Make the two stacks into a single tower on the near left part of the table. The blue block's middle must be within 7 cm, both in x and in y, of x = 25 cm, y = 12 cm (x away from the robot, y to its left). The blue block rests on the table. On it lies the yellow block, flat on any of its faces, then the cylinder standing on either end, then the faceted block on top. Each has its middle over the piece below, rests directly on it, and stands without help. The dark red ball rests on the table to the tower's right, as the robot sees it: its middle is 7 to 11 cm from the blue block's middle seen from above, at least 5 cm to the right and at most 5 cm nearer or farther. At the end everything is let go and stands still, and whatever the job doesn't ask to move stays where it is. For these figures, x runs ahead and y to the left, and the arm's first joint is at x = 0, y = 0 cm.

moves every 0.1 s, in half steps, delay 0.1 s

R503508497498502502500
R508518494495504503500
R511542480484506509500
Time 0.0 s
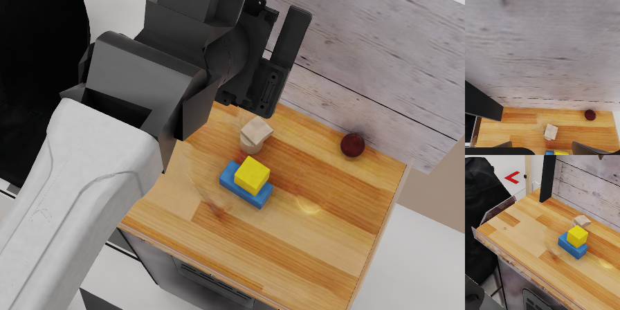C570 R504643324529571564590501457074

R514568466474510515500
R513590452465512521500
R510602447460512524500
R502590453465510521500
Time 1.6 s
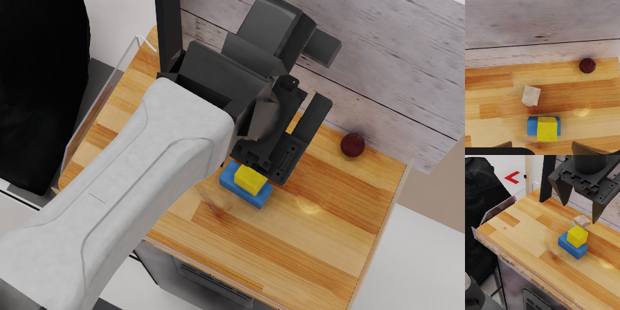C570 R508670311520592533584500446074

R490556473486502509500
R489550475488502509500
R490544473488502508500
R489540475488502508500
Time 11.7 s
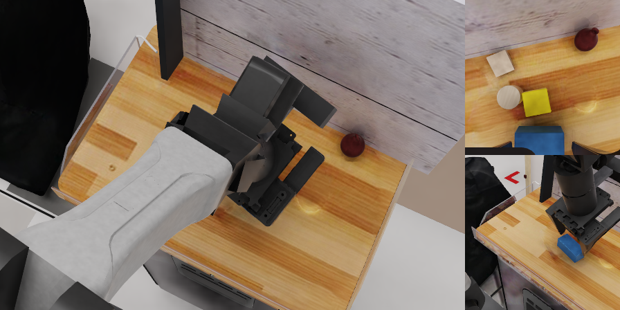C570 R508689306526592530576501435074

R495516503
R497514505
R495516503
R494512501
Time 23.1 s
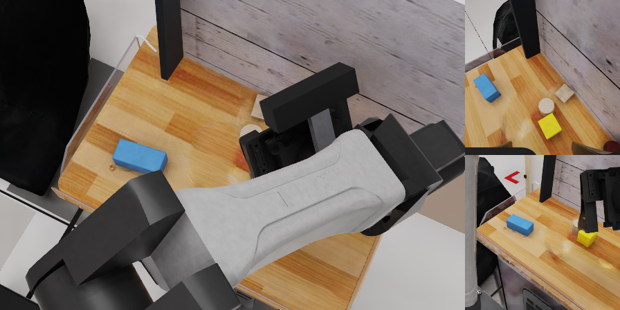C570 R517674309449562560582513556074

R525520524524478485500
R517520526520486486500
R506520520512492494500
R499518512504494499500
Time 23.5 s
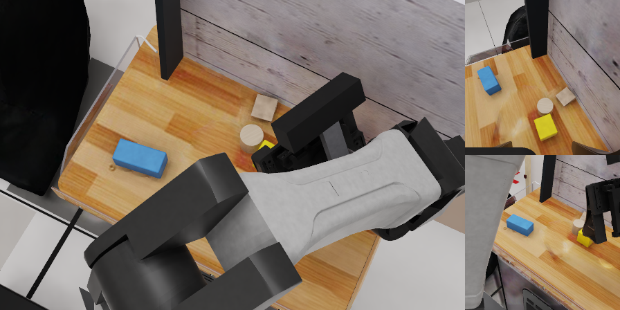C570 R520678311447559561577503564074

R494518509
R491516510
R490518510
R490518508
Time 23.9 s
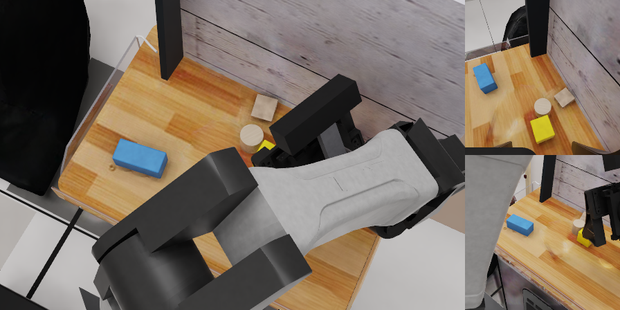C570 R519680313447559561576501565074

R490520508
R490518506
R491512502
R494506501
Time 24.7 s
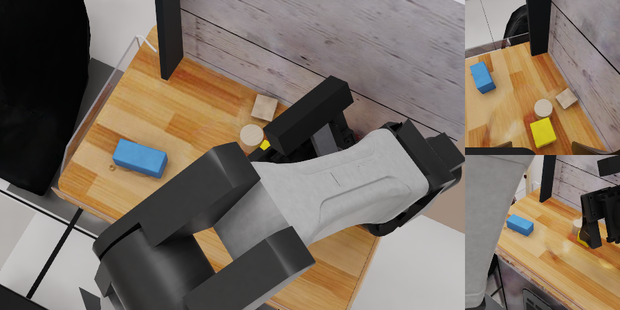C570 R518683313446558561576502565074

hold
hold
hold
hold
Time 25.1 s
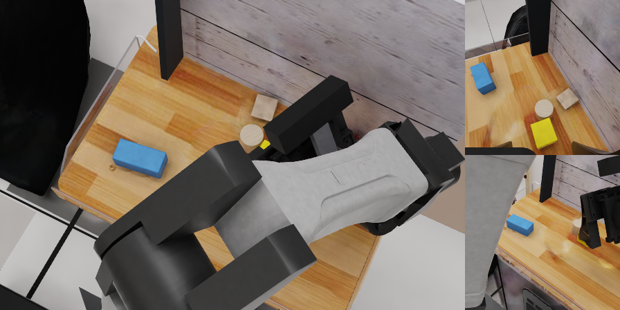C570 R518683313446558561576503565074

hold
R494512507
R487524511502502500500
R484522509
R480520506497502505500
R488518509
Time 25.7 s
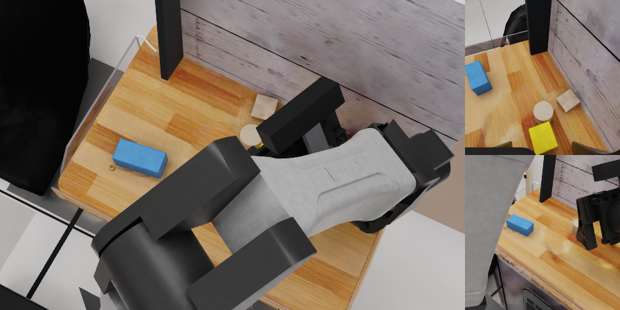C570 R516687316447558561576501565074

R488520509
R487514503
R489512502
R493512505
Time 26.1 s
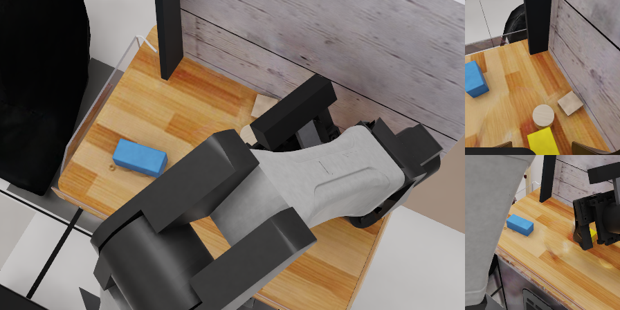C570 R515689317446558561576502565074

R495510505
R492512506
R492512506
R493510505
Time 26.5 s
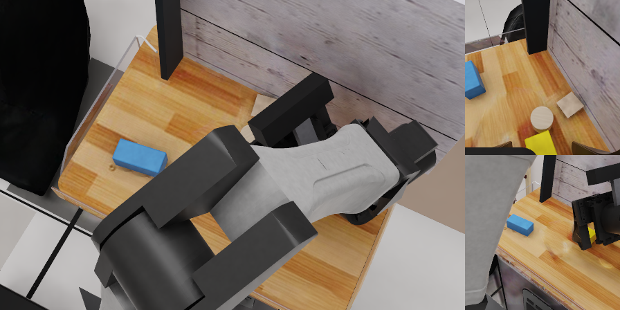C570 R515691319447558561576501565074

R494508501
R496504499
hold
hold
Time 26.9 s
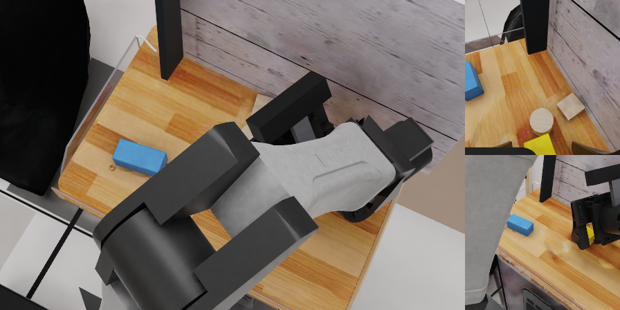C570 R514691319446558561576502565074

hold
hold
hold
hold
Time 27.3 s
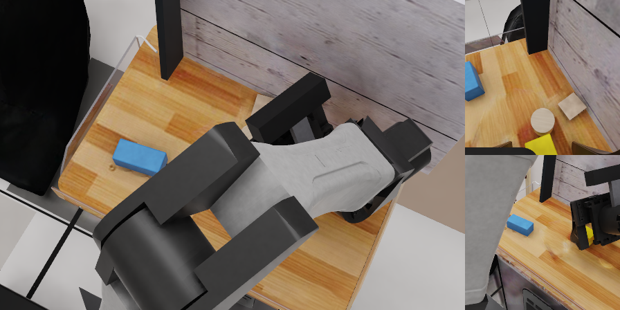C570 R514692319446558561576503565074

hold
R502500500500500500460
R502500500500500500460
R502500500500500500462
R502500500500500500484
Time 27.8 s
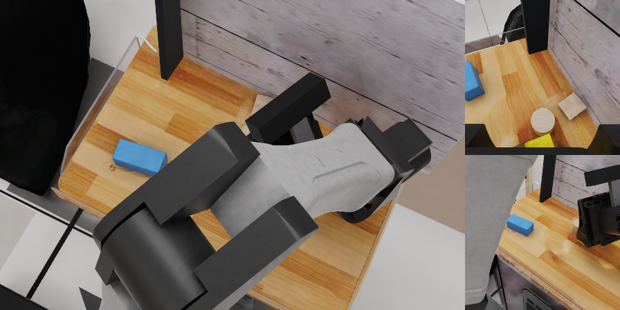C570 R514692319446558561576503565036

R502500500500500500486
R502500500500500500486
R502500500500500500486
R513476507506500493490
R525454516509500486490
R514418509506500491490
R505380503503500497490
R484380507506506493490
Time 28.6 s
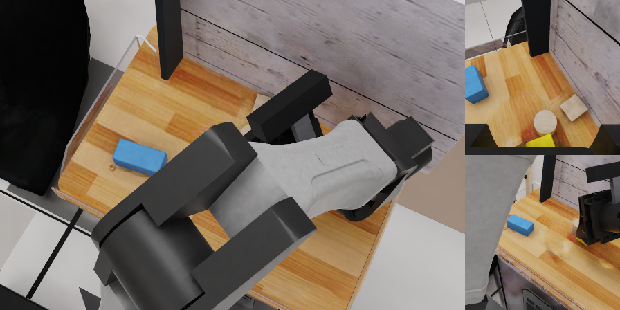C570 R512686317443557559576509564035

R470400514509510486490
R463434508506510493490
R438468494498514502490
R428490494497518503490
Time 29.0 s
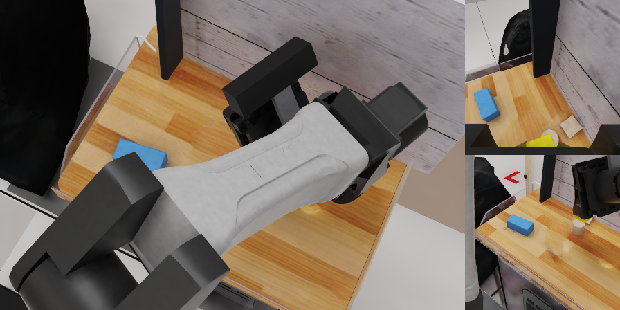C570 R508674320449558564578500563035

R408492489495520505490
R431488488492518506490
R436494485490520508490
R433502487491522504490
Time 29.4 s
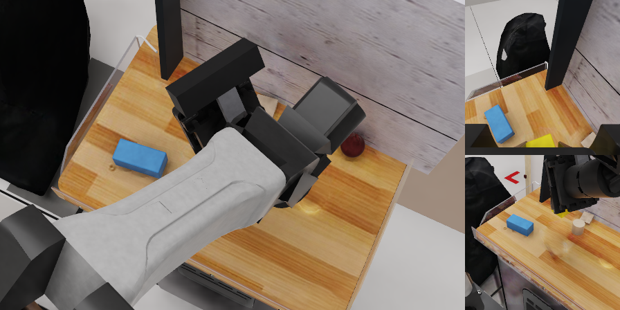C570 R496674321452557567581499559035

R417504485491524504490
R438500486491522504490
R450506485490524506490
R459512489491524502490
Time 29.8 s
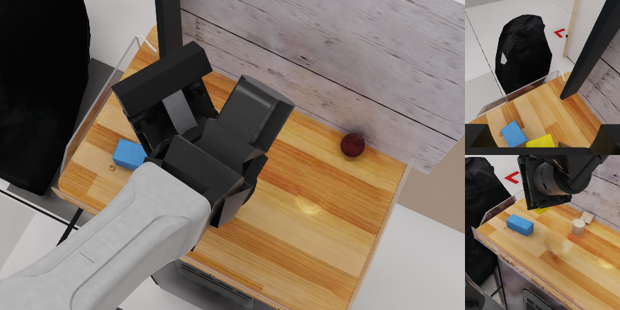C570 R483674320456557570584499554035

R458514488491522502490
R467512490493522503490
R479510491494520501490
R485508493496518499490
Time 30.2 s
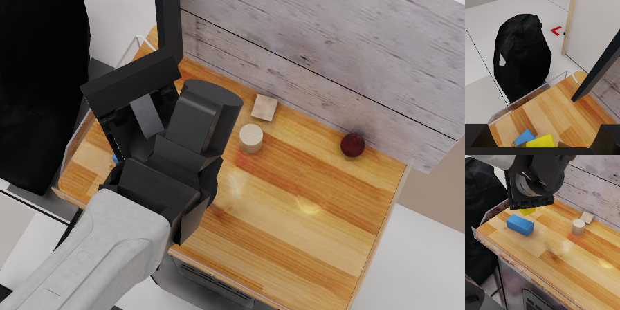C570 R475677319460558571588502548035

R493508494498514498490
R499510496498512498490
R501512496498510498490
R501514496501508496490
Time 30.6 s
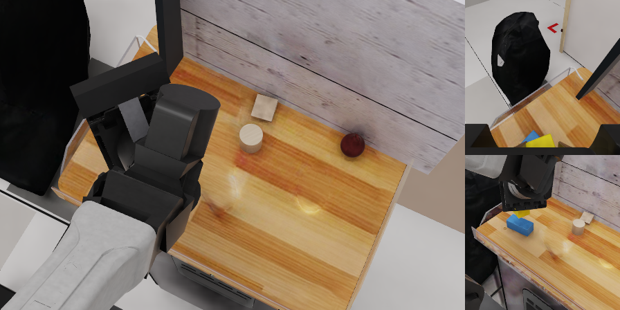C570 R473679319462559572589503545035

R499516496501508496490
R501512494498506498490
R503506495498506498490
R505500497
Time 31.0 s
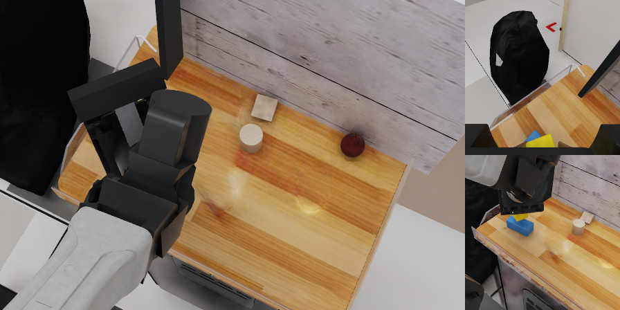C570 R472681319463559572590503544035

R505500497
R505500497
R505500497
R504498499
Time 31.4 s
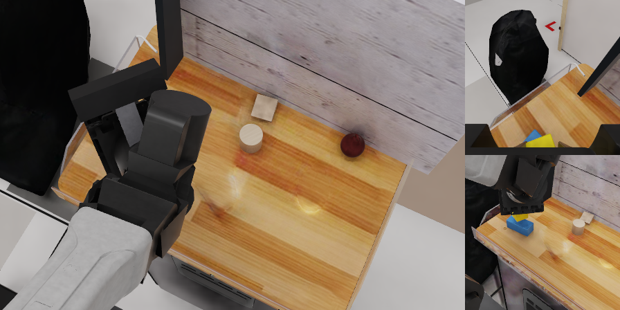C570 R472681318464560572590503542035

R504496501
R502496500
hold
hold
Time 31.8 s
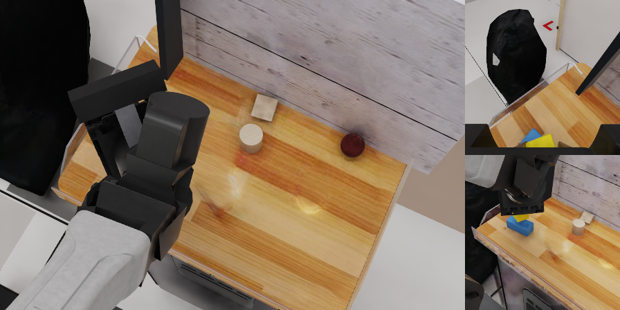C570 R473681318466560573591502542035

hold
hold
R500508502
R498514502
R496520499
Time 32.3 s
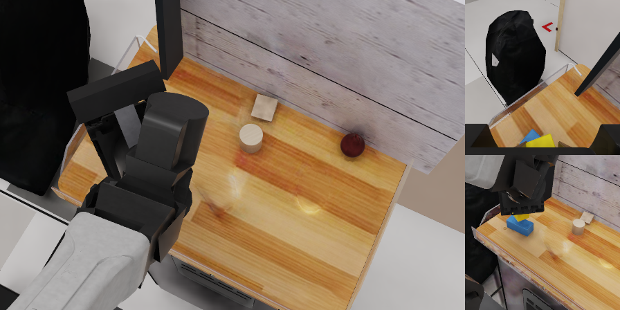C570 R473681319466558574591500542035

R497524497
R498526498
R498526498
R499522496
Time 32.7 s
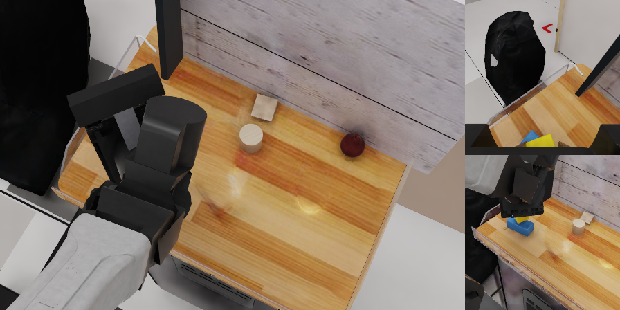C570 R473683319466558574591500542035

R499516496
R499512496
R500508498
R500510498
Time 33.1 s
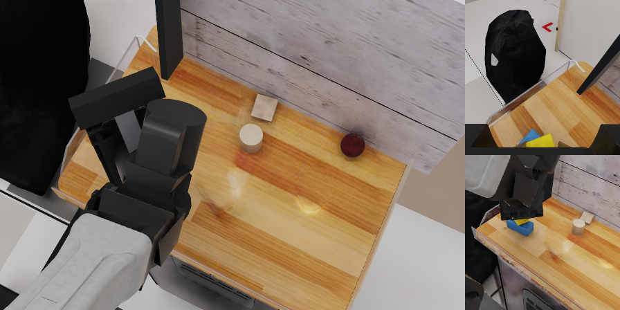C570 R472684319466558574591501542035

R500508498
R500506498
hold
hold
